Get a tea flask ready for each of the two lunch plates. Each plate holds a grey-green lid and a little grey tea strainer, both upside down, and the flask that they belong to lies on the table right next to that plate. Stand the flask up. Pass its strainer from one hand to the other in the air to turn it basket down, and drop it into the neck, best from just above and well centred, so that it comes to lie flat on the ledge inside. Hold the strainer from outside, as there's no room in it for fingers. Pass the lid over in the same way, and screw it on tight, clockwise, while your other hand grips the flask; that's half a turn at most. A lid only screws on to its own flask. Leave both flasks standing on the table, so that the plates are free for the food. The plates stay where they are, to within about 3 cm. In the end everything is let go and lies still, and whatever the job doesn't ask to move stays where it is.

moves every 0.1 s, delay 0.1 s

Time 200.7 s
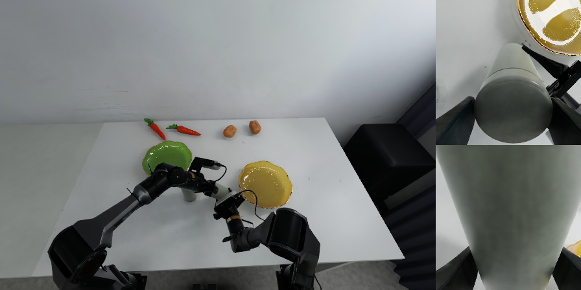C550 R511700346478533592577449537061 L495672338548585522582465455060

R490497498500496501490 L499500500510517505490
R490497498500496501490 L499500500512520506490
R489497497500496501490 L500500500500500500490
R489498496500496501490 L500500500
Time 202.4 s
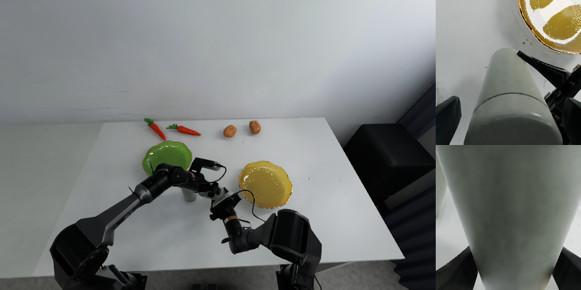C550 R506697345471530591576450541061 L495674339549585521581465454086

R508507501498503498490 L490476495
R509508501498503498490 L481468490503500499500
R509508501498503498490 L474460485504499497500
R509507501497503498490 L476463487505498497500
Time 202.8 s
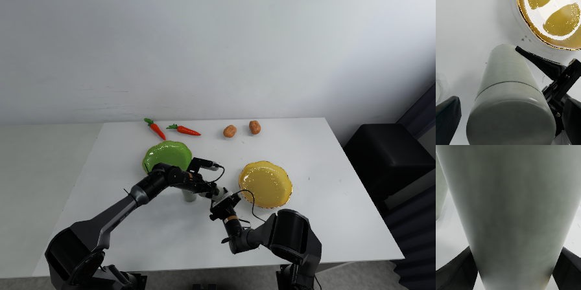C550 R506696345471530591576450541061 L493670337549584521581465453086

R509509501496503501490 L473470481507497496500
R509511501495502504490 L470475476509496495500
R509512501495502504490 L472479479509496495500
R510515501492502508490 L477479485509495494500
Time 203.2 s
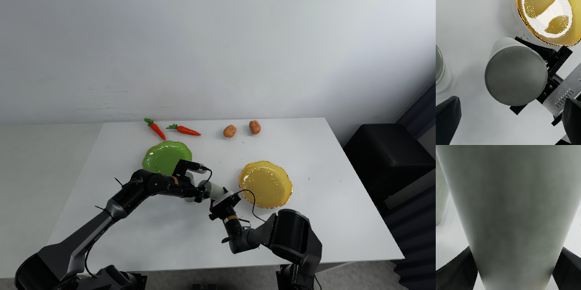C550 R505696345469529591578454542061 L485663330552581528581465453086

R511518500490502511490 L479480488509496494500
R511521500488502515490 L486484492507497496500
R510522499487502516490 L492487496505498497500
R510522499486502516490 L497489499503499498500
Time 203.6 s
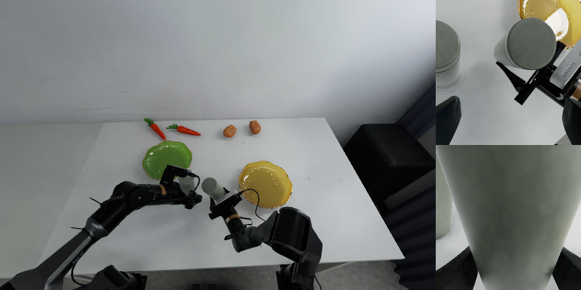C550 R504697345463530588584471545061 L479660326554577535581465453086

R511524499485502515490 L498490500503499498500
R512526499486503512490 L498490500503499498500
R512528499486503509490 L498490500503499498500
R512529499489503504490 L498490499502499498500
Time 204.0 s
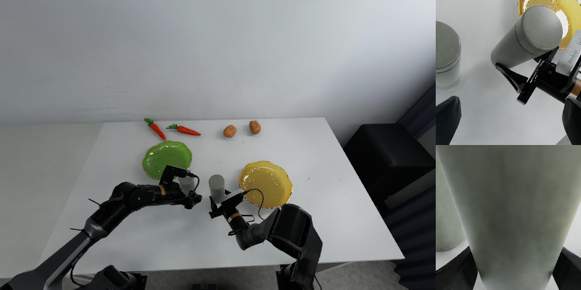C550 R503699344456531584588495548061 L479660326554576536581465453086

R513528499492503500490 L498490499
R513527499494503497490 L498490499
R514521500496503496490 L497490499
R514519501497503496490 L498490499
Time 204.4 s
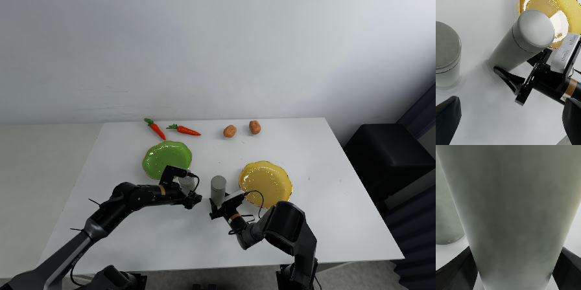C550 R502704344454534582588503548061 L479660326554576536581465453086

R514519501498503496490 L498490499
R515521501498503495490 L498490499
R515520501498504495490 L498490499
R515517501497504495490 L498490499
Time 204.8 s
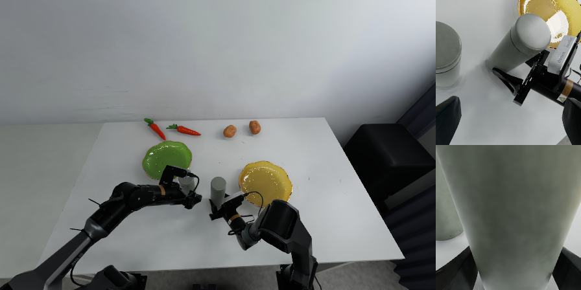C550 R502706344453534582587503548061 L479659326554576536581465453086

R515514501497504495490 L498492499
R514512501498504496490 L499494499
R514512501498504496490 L500496499
R514512501498504495490 L500497500
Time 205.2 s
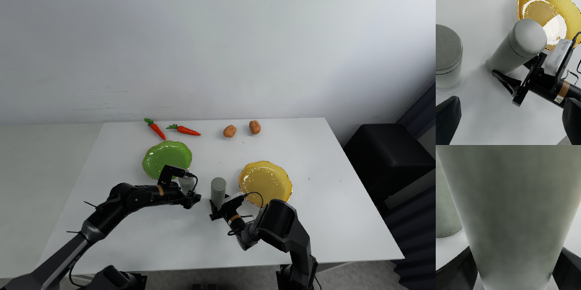C550 R502707344454534582588503548061 L479658326554575537581465453086

R514511501498503495490 L500497500
R514512501498503495490 L500497499
R514512501498504495490 L500497499
R515511501498504496490 L500497499
R515512501498504495490 L500497500
R514512501498504495490 L500497500
R514511501498504495490 L500498500
R514511501498504496490 L500498499
R514512501498504495490 L500498499
R514511501498504496490 L500498499
R514512501498504495490 L501498500
R514511501498504495490
R514511501498504495490
R514512501498504495490
R514512501498503495490
R514511501498503496490
R515512501498504496490
R515512501498504495490
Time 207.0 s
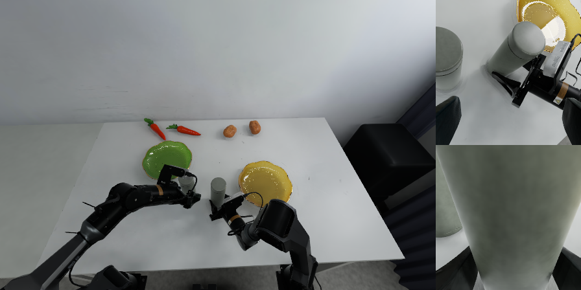C550 R502707344453534581587503549061 L479657326555575538581465453086

R515511501498504495490
R515511501498504495490
R515511501498504495490
R515511501498504495490
R515511501498504495490
R515511501498504495490
R515511501498504495490
R513510501498503496490
R511509501498502496490
R508509500498502497490
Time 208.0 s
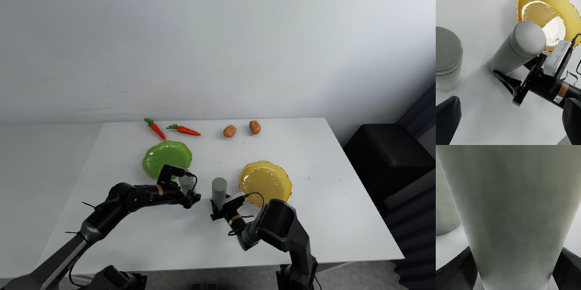C550 R504707344455535582588502547061 L479657326555575538581465453086

R506509499498501497490
R505509498497501497490
R505509498497501497490
R505509498497501497490
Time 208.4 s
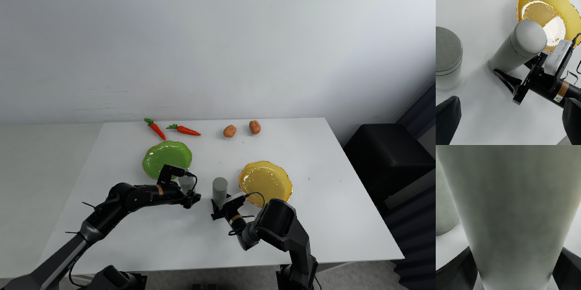C550 R504707344456534583589502547061 L479657326555575538581465453086

R505509498497501497490
R504509498497500498490
R504509498497500498490
R504509498497501498490
R504509498497501498490
R504509498497501498532
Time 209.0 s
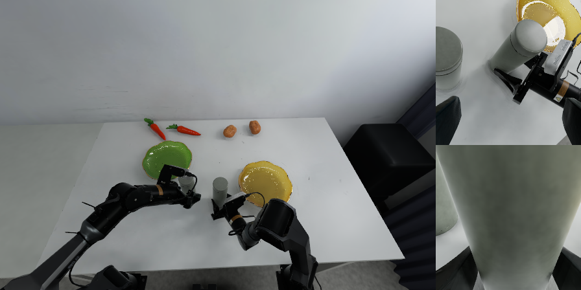C550 R504707345456534583589501546061 L479657326555575538581465453086

R504509498497500498531
R504509498497500498525
R504509497497500498505
R504509497497500498500
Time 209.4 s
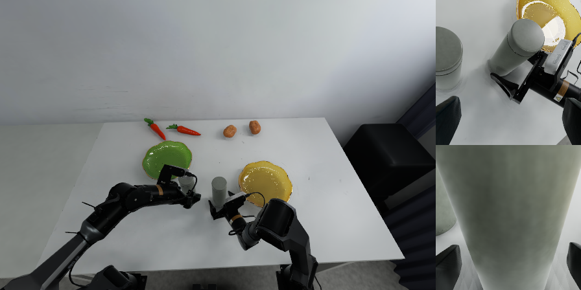C550 R505707345456534583589501546091 L479657326555575538581465453086

R503509497497500498500
R503509497497500498500
R508502487497501497500
R513494477496501496500
R518480465492501492500
R521471458487501488500
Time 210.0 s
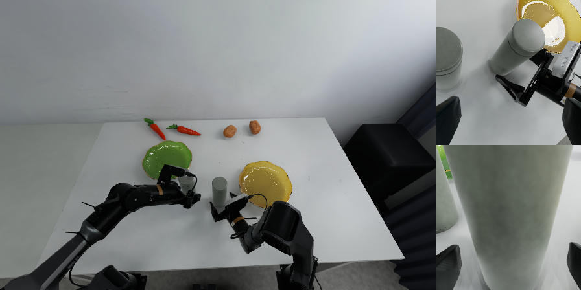C550 R508702340458535584589500545091 L479657326555575538581465453086

R519477461483500490500
R516487466481498494500
R509499477486497497500
R502505485491497498500
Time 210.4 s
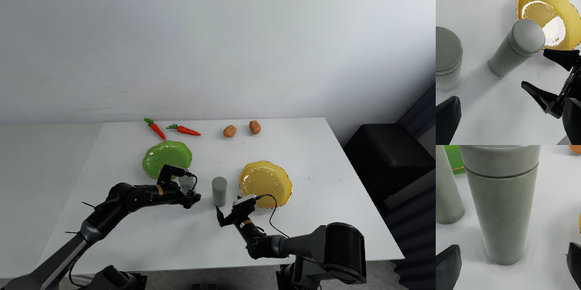C550 R514693331462547580590499543091 L479657326555575538581465453086

R498508491495497498500
R498508493496497499500
R497507494496497499500
R497507493496497499500
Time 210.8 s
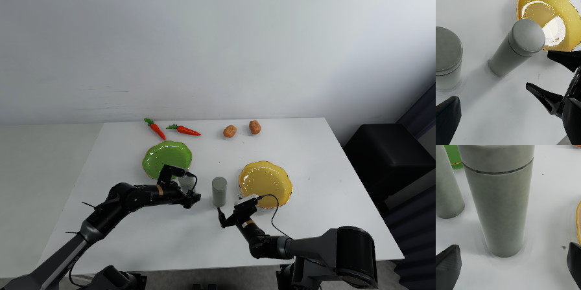C550 R515692330463550578590500543091 L479657326555575538581465453086

R496507493496497499500
R496507494496497499500
R497507494496497499500
R497507494496497499500
R497506494497498499500
